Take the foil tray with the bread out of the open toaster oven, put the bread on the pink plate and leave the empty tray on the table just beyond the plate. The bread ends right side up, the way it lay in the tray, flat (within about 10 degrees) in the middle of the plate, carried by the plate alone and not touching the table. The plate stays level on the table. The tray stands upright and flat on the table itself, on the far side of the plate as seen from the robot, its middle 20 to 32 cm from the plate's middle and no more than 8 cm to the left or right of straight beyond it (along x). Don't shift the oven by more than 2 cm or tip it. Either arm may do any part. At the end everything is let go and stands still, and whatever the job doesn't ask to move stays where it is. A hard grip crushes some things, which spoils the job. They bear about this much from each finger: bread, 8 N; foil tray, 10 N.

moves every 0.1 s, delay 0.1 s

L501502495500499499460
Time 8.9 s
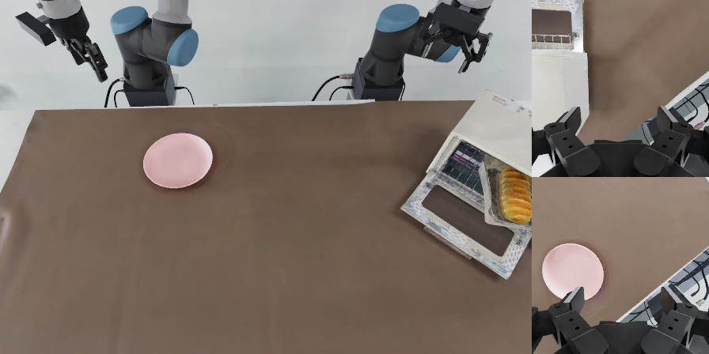C556 R397652425500600501425499566085 L605649430500600499423501563085

L503504491501498498460
L507510478502495496460
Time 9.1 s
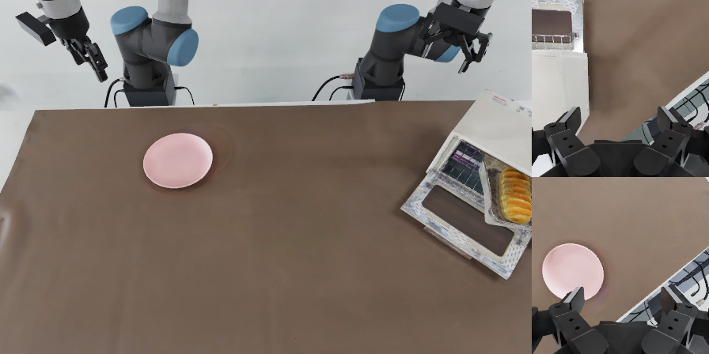C556 R397652425500600501425499566085 L605649429500600499422501563085

L511515466503493493490
L517522450504489490460
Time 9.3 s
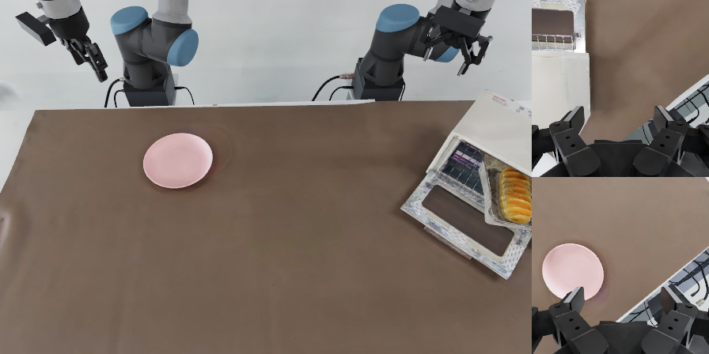C556 R397652425500600501425499566085 L606650427502600499421502562062

L521527437505487487463
L524531428506484485479
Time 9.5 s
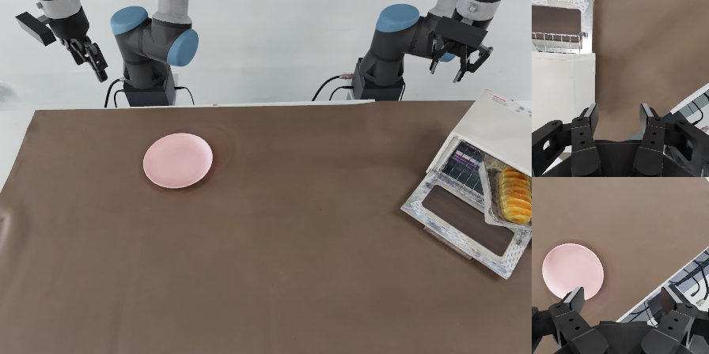C556 R397652425500600501425499566085 L608652421506600501419504558045

L526534422506483484481
L527536419506483484484
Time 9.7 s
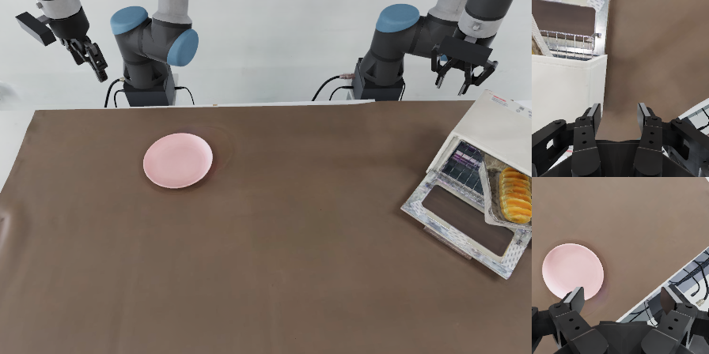C556 R397652425500600501425499566085 L610656412512599504415508553033

L528537418506482483493
L528537417506482483500
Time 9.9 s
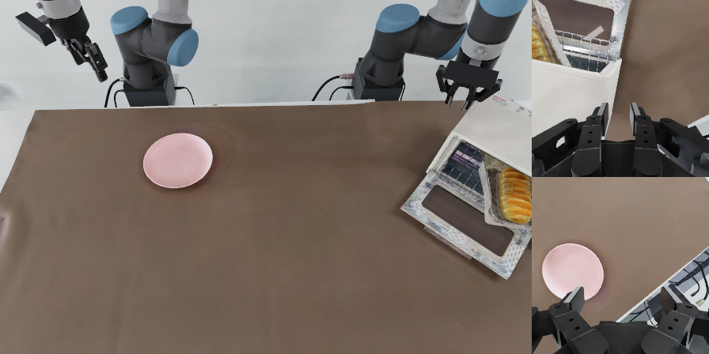C556 R397652425500600501425499566085 L613660402518598508413512547026

L528537417507482483500
L528537418507482483500
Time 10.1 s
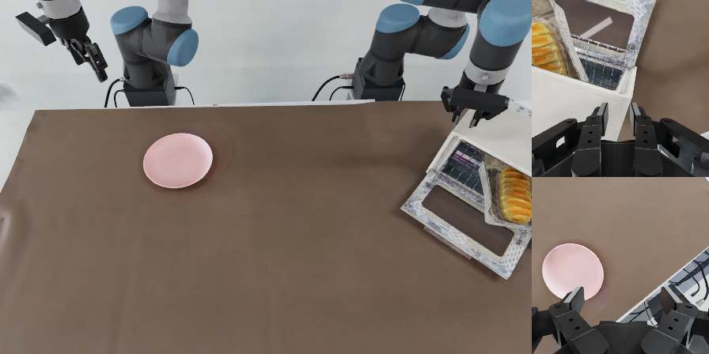C556 R397652425500600501425499566085 L617664392524596512410518541026

L528537418507482483500
L530541422507482483500
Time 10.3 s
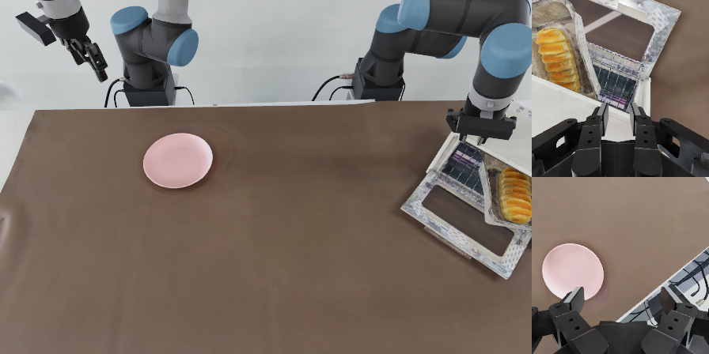C556 R397652425500600501425499566085 L619667384528595515409521536026

L531544426507482482500
L532548450507483484500
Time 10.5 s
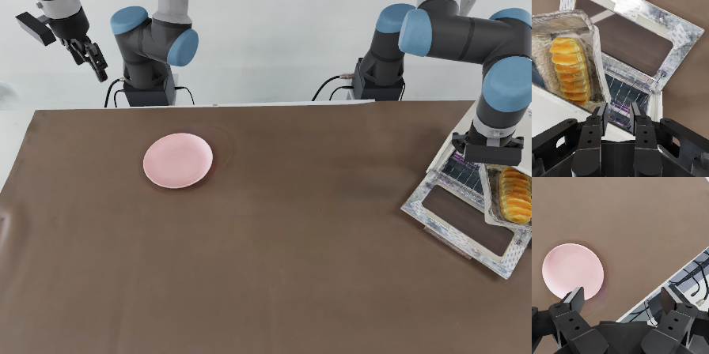C556 R397652425500600501425499566085 L623673372535591522408528528026

L532552472506485485500
L526544490505489489500
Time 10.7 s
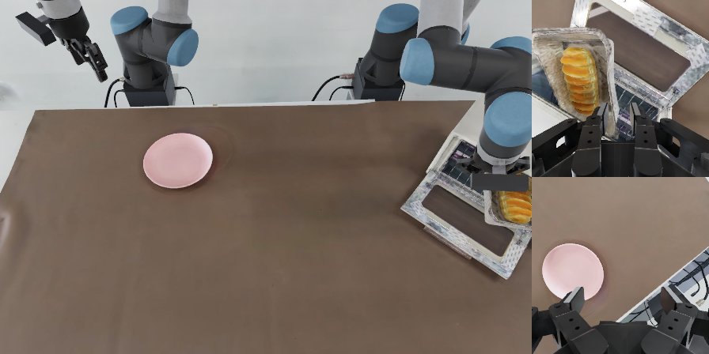C556 R397652425500600501425499566085 L626677367538589525409533524026

L520536500503493493500
L514525504502496496500
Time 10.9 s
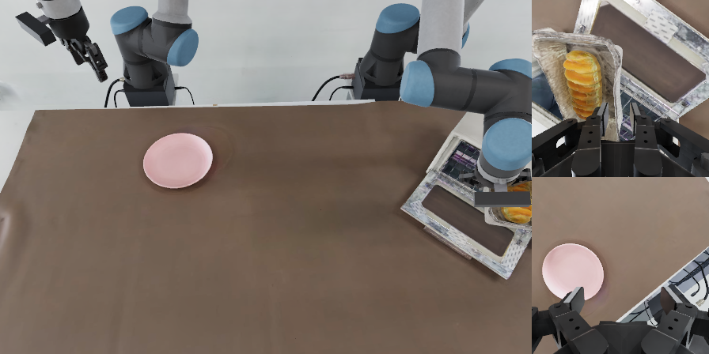C556 R397652425500600501425499566085 L629682365541586529409537520026

L510517504501498498500
L506511504
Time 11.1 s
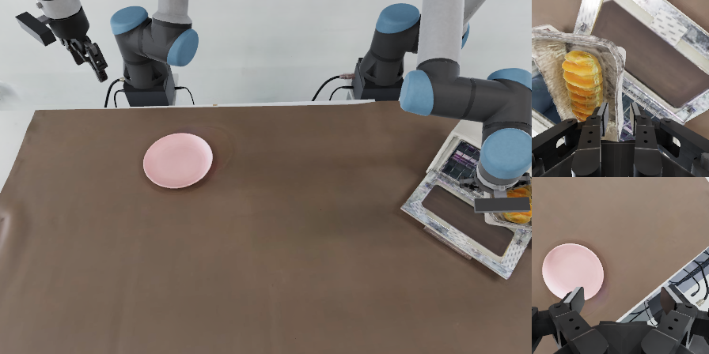C556 R397652425500600501425499566085 L631685365542585530410538518026

L504508503
L503505503
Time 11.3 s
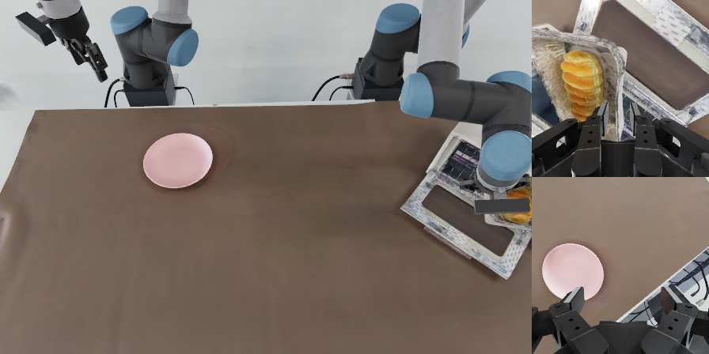C556 R397652425500600501425499566085 L631687365543585531410539518026

L503504503
L502504503
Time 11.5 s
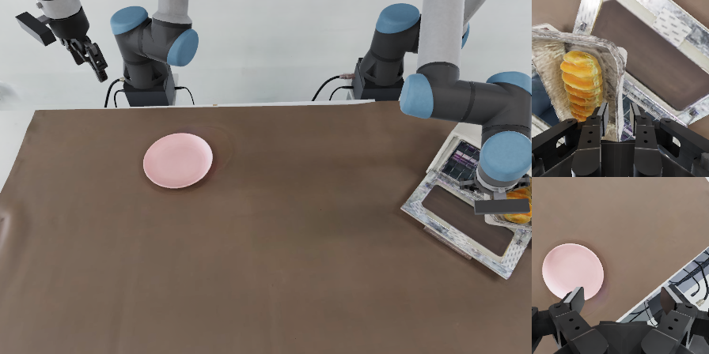C556 R397652425500600501425499566085 L632687365543585531410539518026

L502503502
L501503502
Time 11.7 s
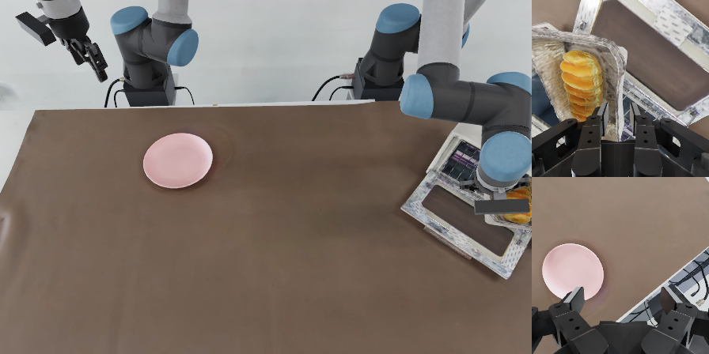C556 R397652425500600501425499566085 L632687366543585531410539518026

L501502501
hold
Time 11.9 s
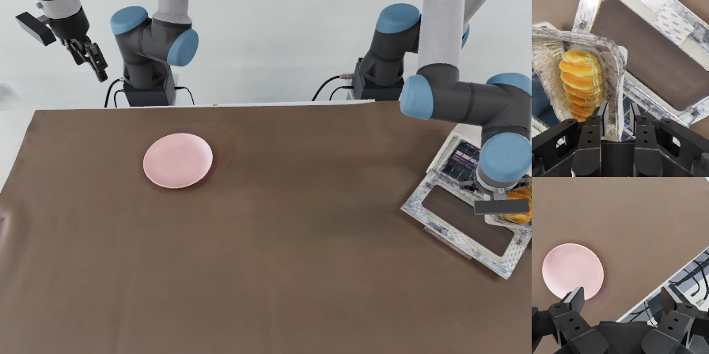C556 R397652425500600501425499566085 L632688366543585531410539518026

hold
hold
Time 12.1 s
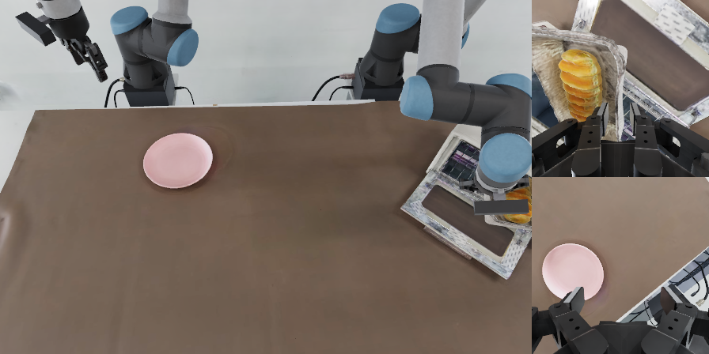C556 R397652425500600501425499566085 L632688366543585531410539518026

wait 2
L501502502
L503506505500499500500
L508515509
L513523513
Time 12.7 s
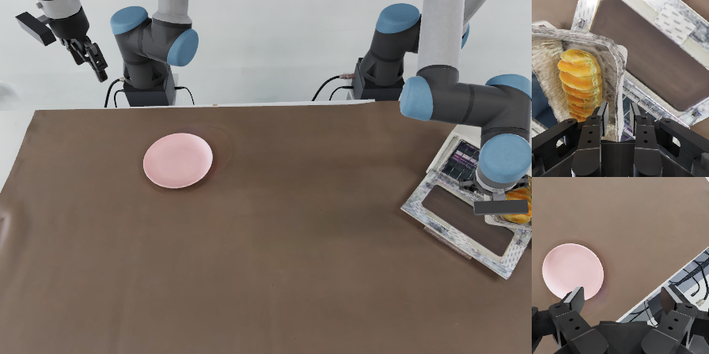C556 R397652425500600501425499566085 L632689367543585532410539518026

L515527514
L516529514
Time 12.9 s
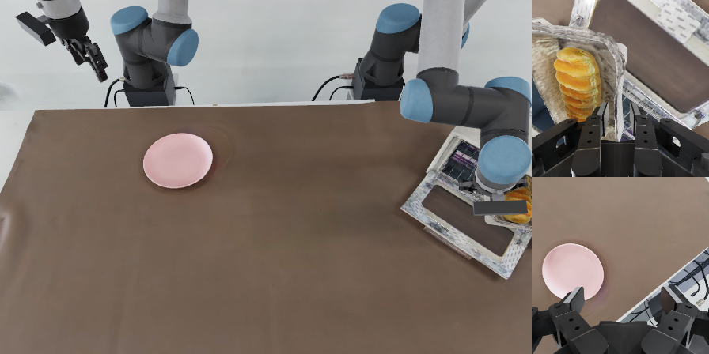C556 R397652425500600501425499566085 L634692368543585532410539518026

L514524511
L511520509
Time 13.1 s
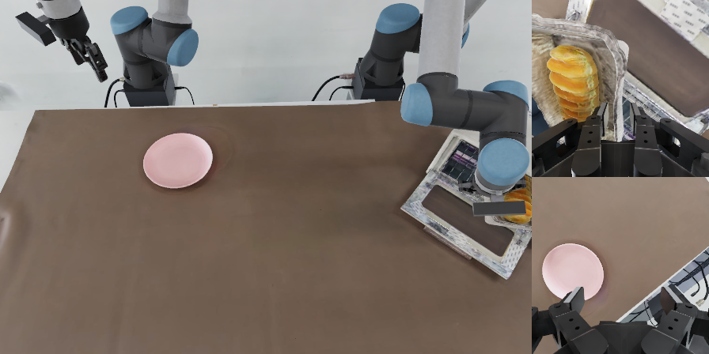C556 R397652425500600501425499566085 L636695370543585532410539517026

L508514506
L505510504
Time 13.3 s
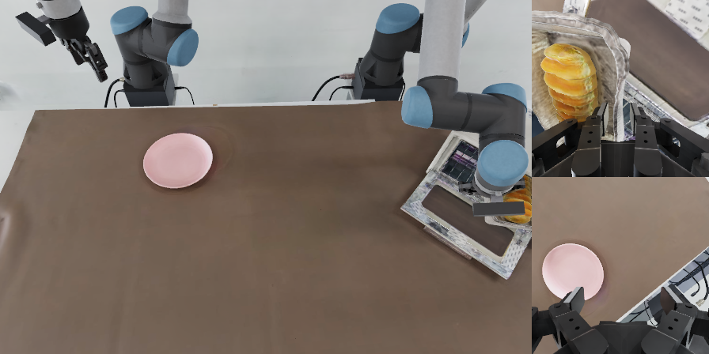C556 R397652425500600501425499566085 L637698371543585532410539517026

L503506503
L502504502
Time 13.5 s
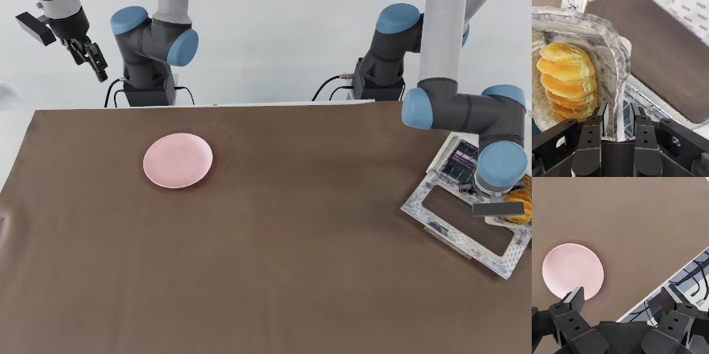C556 R397652425500600501425499566085 L638699371543585532410539517026

L501502501500500500482
L501501501500500500482
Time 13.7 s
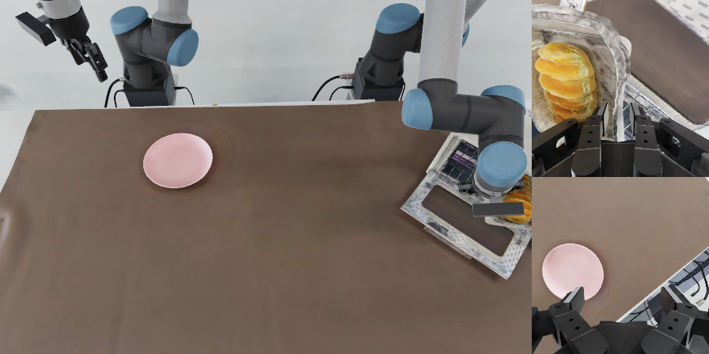C556 R397652425500600501425499566085 L638699372543585532410539517026

L501501500500500500482
L500500500
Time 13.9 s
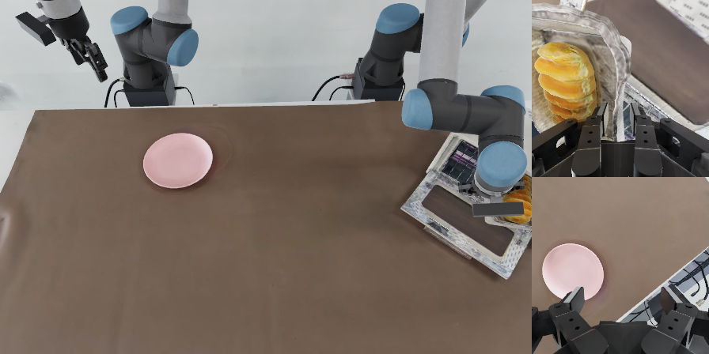C556 R397652425500600501425499566085 L638700372543585532410539517022

L500500500500500498488
L500499500499500496500
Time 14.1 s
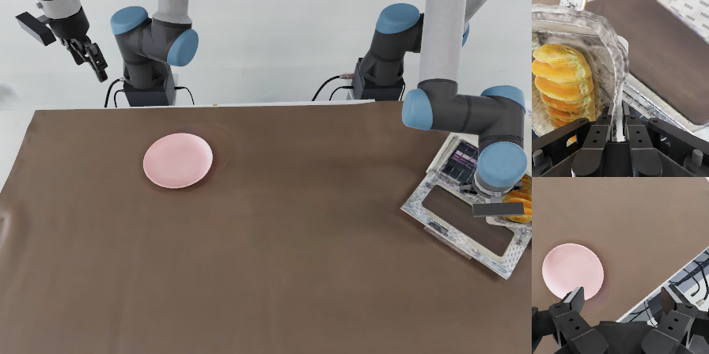C556 R397652425500600501425499566085 L638700372543585532410539517008

L500497500499500496500
L499495500500500497500
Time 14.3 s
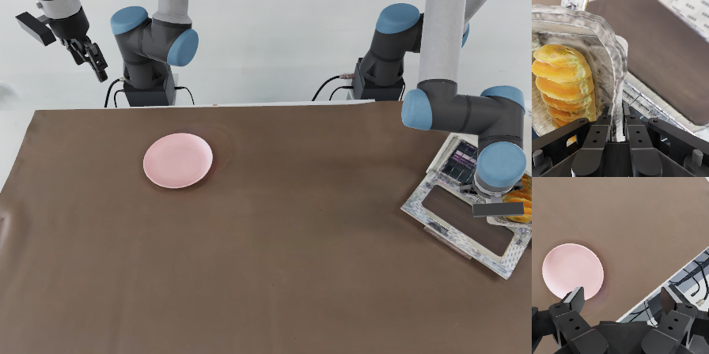C556 R397652425500600501425499566085 L638700372544584532410540517008

L497491498
L495488496
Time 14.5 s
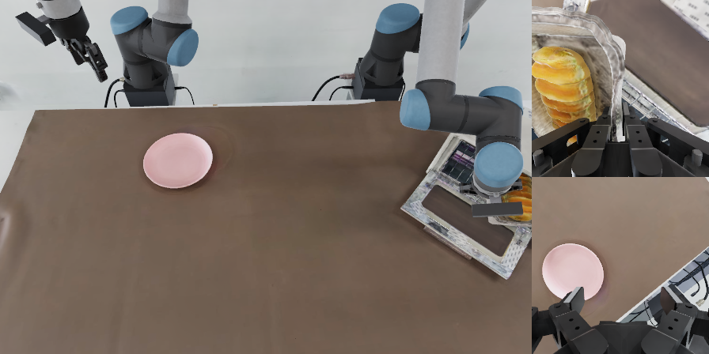C556 R397652425500600501425499566085 L639699372545583532411542517007

L494487494
L493488493
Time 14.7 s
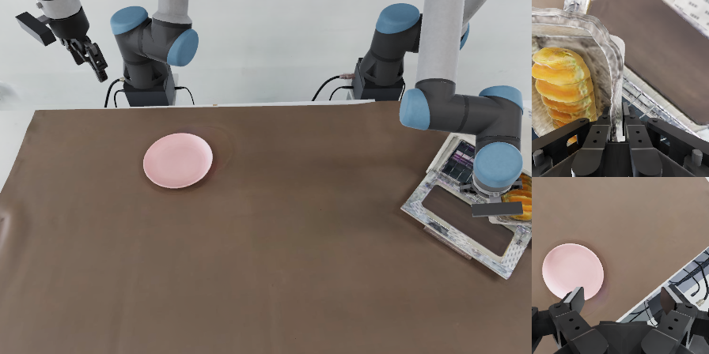C556 R397652425500600501425499566085 L638699372545583532411542517007

L494490494
L495493495
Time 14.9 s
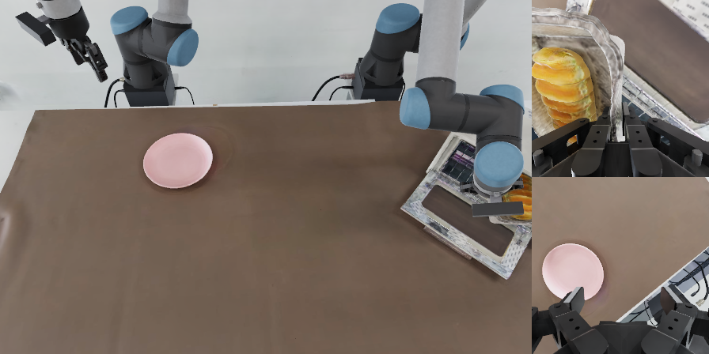C556 R397652425500600501425499566085 L638697371545583532411542517007

L496495496
L497496497
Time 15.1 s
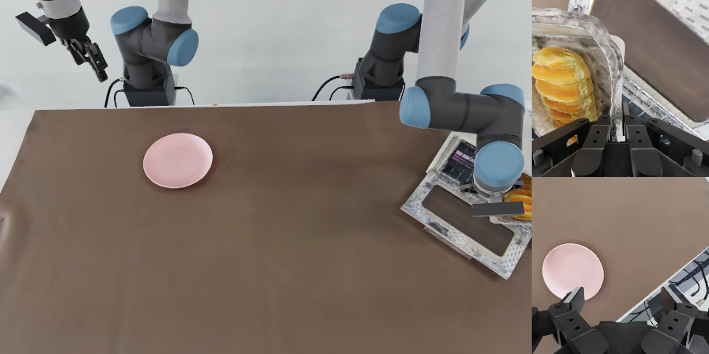C556 R397652425500600501425499566085 L638697371545583532411542517007

L497497497
L497498498
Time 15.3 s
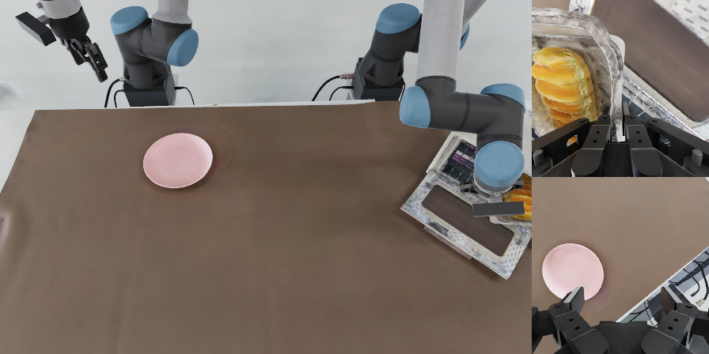C556 R397652425500600501425499566085 L637696370545583532411542517007

L498498499
hold
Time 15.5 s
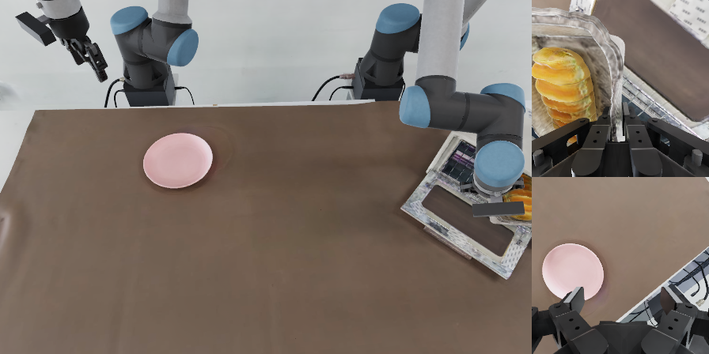C556 R397652425500600501425499566085 L637696370545583532411542517007

hold
hold
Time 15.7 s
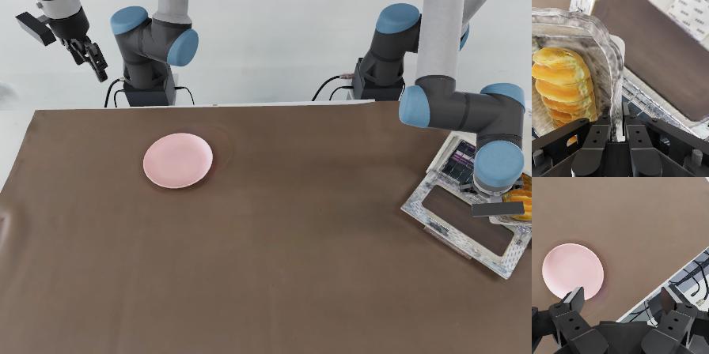C556 R397652425500600501425499566085 L637696370545583532411542517007

hold
L498500497
L495500493
L486500483
L478500474
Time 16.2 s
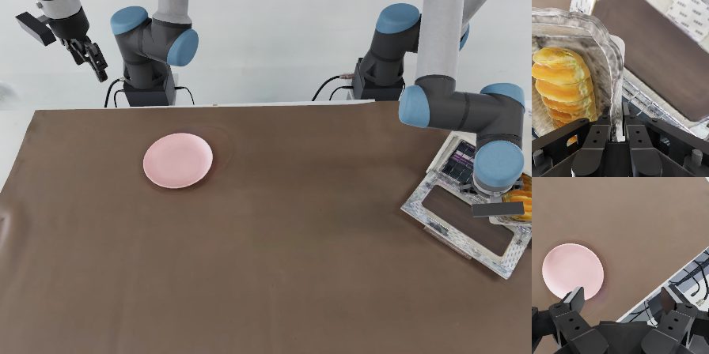C556 R397652425500600501425499566085 L636696369545583532411542517007

L468500462
L460500453
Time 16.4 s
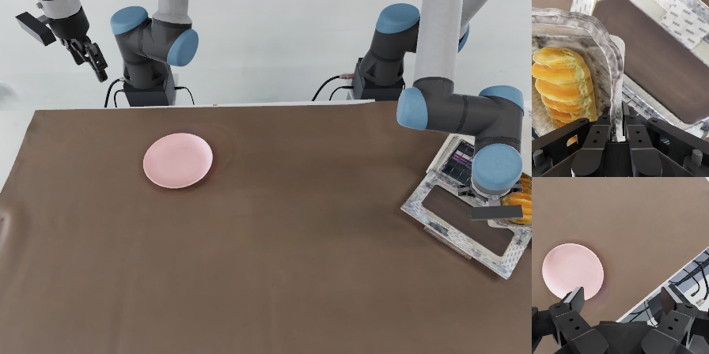C556 R397652425500600501425499566085 L634695367545583532411542517007

L454500447
L451500444
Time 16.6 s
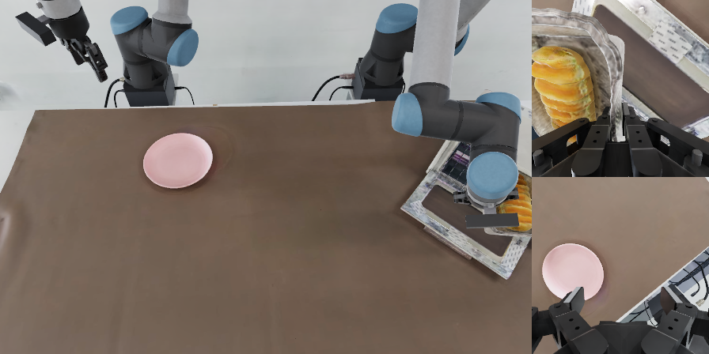C556 R397652425500600501425499566085 L630695361545583531411542517007

L445500447
L440501451500501500500
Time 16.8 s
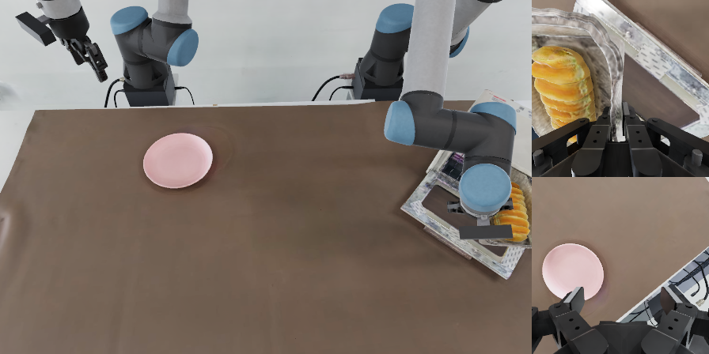C556 R397652425500600501425499566085 L622695353545583531411542517007

L429501463500510500500
L420502473500518500500
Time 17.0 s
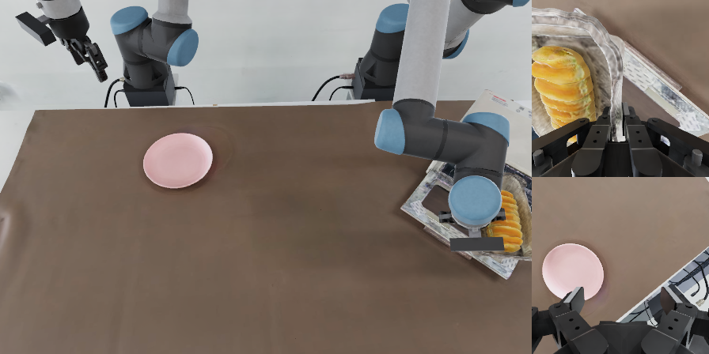C556 R397652425500600501425499566085 L615695347545584531411542517007

L410503487500526500500
L403503497500531499500
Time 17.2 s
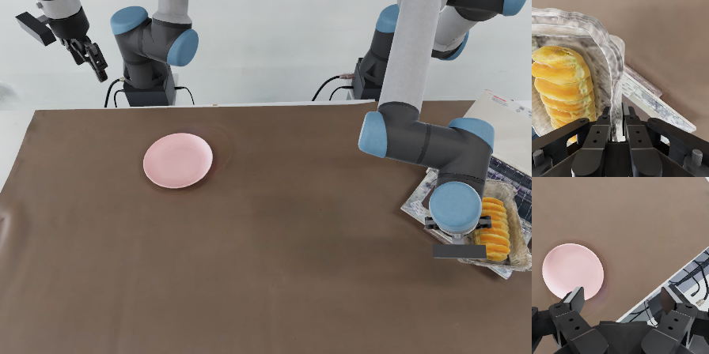C556 R397652425500600501425499566085 L608695345547584528412542522007

L399504504500534499500
L396503509500535499500
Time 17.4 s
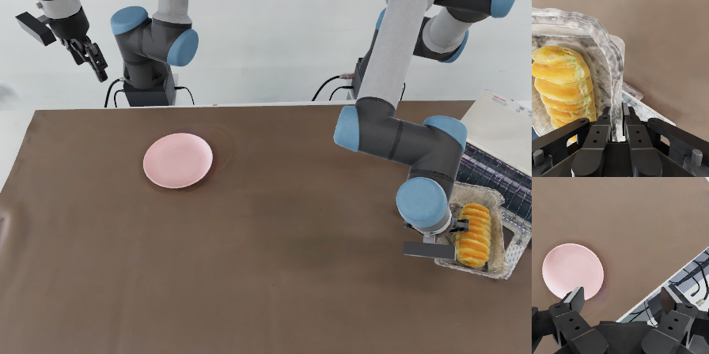C556 R397652425500600501425499566085 L593695344551583521417542536007

L396502512500535500500
L395502513500535500500
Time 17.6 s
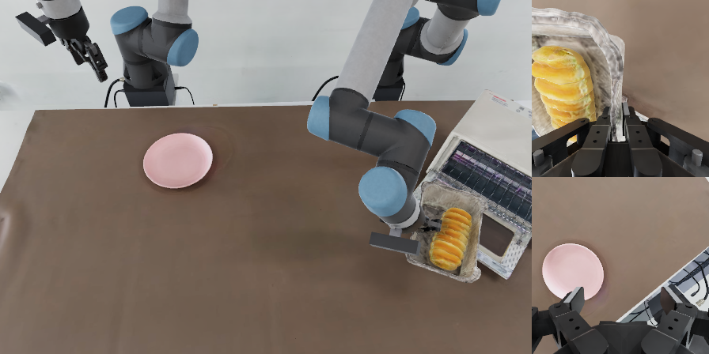C556 R397652425500600501425499566085 L584696344553583515421542545007

L395502514500535500500
L395502514500536500500
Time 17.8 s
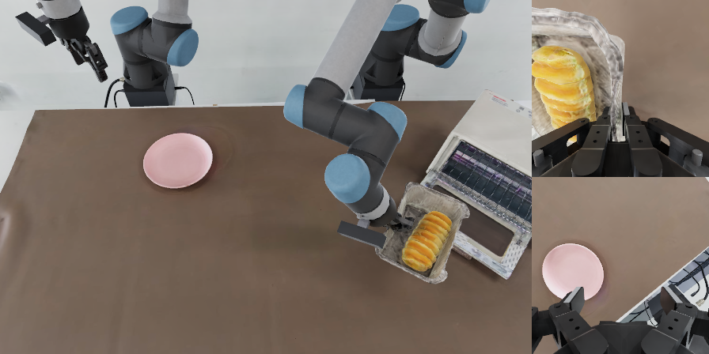C556 R397652425500600501425499566085 L571696346555583507428542556007

L395502514500536499500
L395503514500536499500
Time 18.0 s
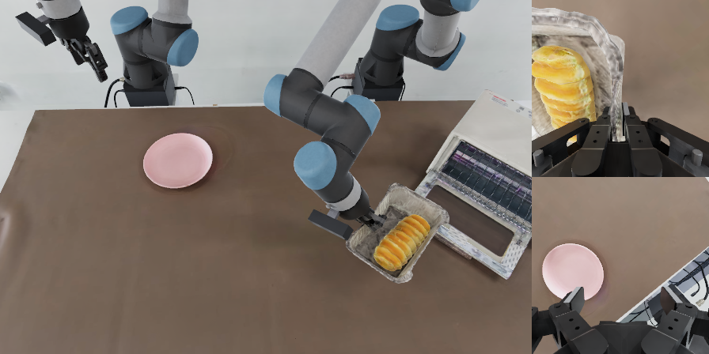C556 R397652425500600501425499566085 L558696347555583499437542566007

L394504514501536499500
L394505514501535500500
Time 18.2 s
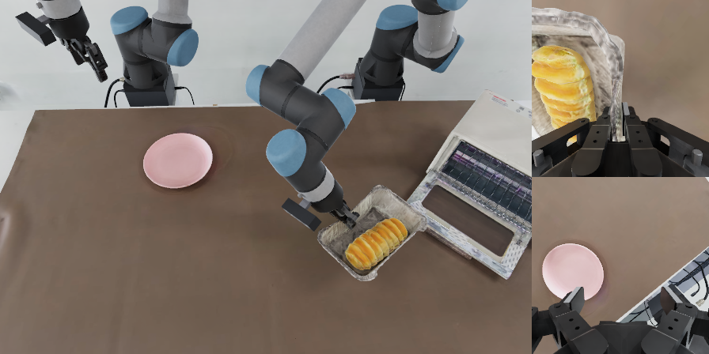C556 R397652425500600501425499566085 L542696349554583489451542576007

L394507514502535500500
L394508513502535500500
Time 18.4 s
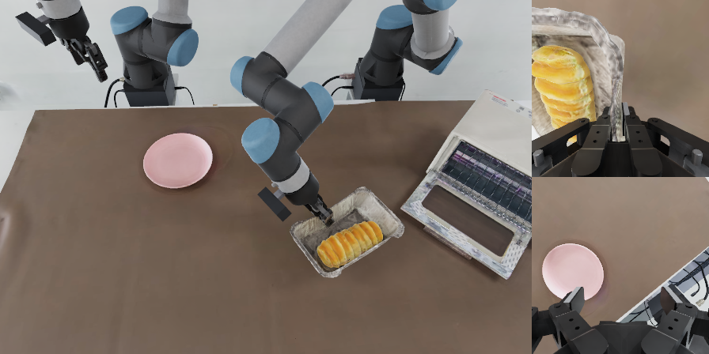C556 R397652425500600501425499566085 L533697350553583483459542581007

L394509513502535500500
L394510513502536500500
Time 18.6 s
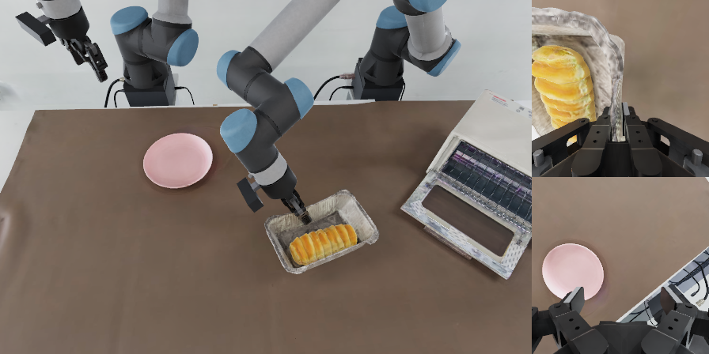C556 R397652425500600501425499566085 L520697352549584476471541587007

L393510513503536500500
L393511513503536499500
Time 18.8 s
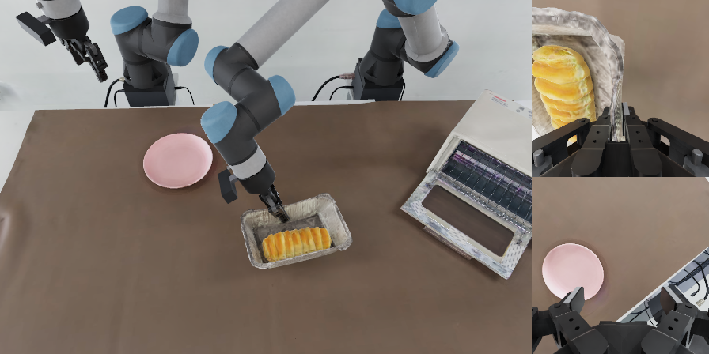C556 R397652425500600501425499566085 L507698353545584470484540590007

L393511513503536499500
L393511513502535499500
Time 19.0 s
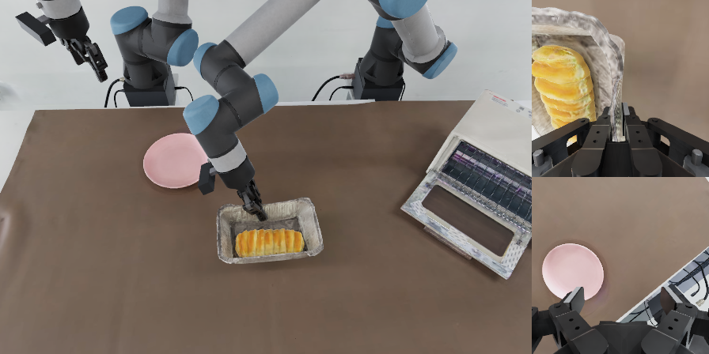C556 R397652425500600501425499566085 L495699355540584465498539592007

L398515513502535500500
L403519512502534500500
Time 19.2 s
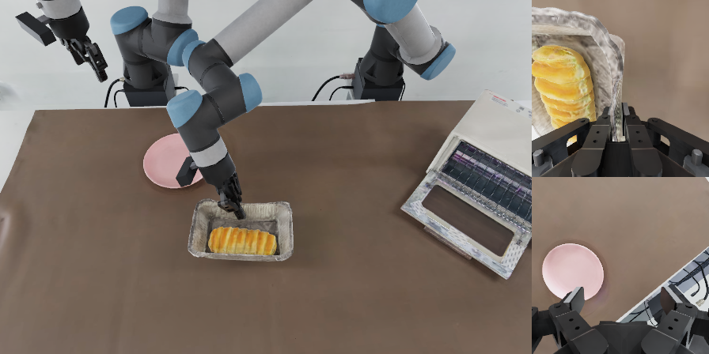C556 R397652425500600501425499566085 L479701357534585459515538591007

L417526511502527500500
L430532509501520500500
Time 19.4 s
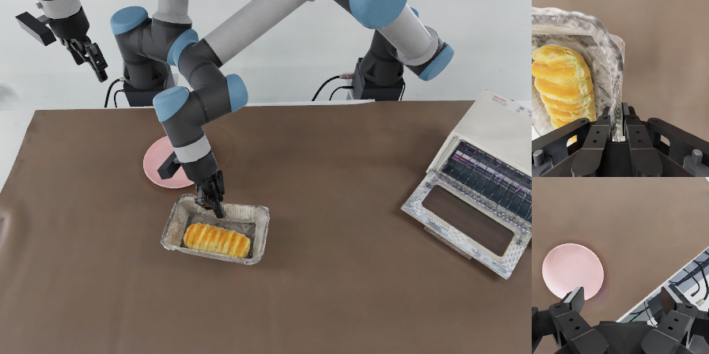C556 R397652425500600501425499566085 L467703358528585456527537589007

L444538507501513500500
L455542506500507500500
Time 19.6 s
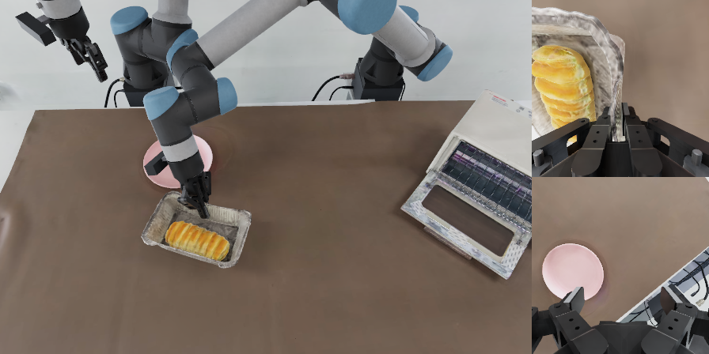C556 R397652425500600501425499566085 L459706359524586454534537586007

L468537504500504500500
L478531503
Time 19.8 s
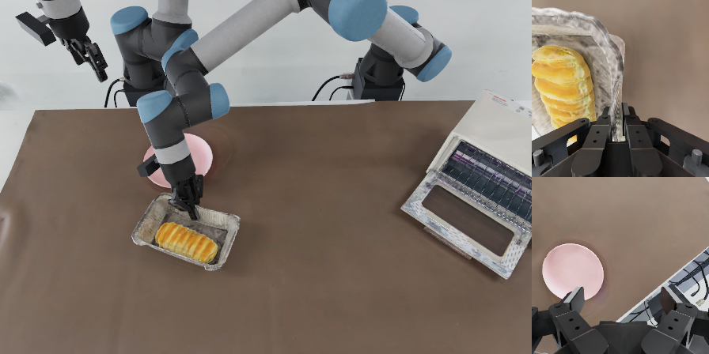C556 R397652425500600501425499566085 L455710360523586454536537586007

L487522502
L492516501
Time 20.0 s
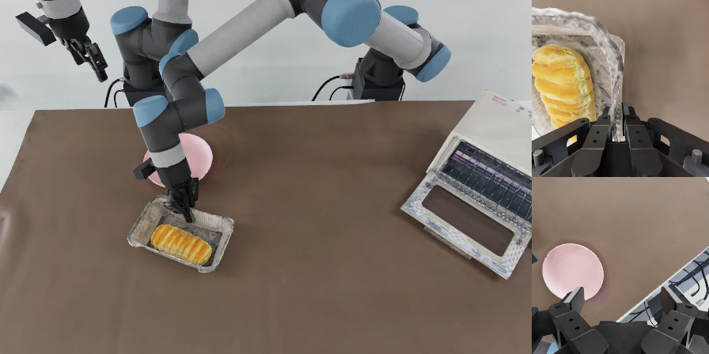C556 R397652425500600501425499566085 L452714360522586453537537585007

L496511500
L498507500
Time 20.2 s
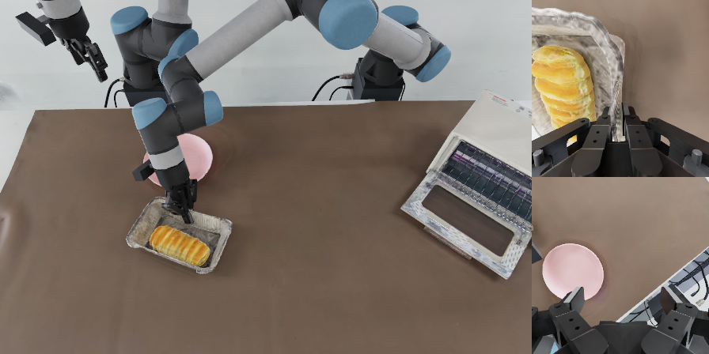C556 R397652425500600501425499566085 L451716360522586453537537585007

L499505499
L499504499
